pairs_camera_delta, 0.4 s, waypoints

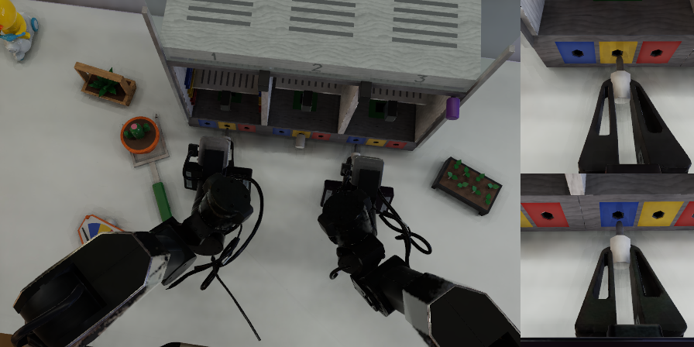R 159 -15 858, 10 -73 67, 99 12 -3, 14. L -60 -44 865, 10 -74 67, 99 11 -3, 14. Camera 855, 0 -26 -97

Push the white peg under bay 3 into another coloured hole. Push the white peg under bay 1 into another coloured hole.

R: grip=-14 | L: position x=+0 y=-14 z=+8 rotation rx=+0.4 ry=+0.0 rz=-0.1 grip=-14
